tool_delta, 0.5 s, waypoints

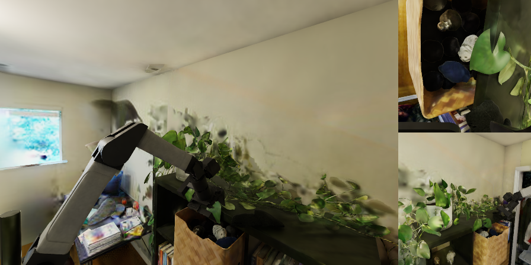R 97 358 620, 32 84 44, 51 -54 67, 74. Camera 417, 0 6 100, 100 -4 0

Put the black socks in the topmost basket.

R374539527471510490499
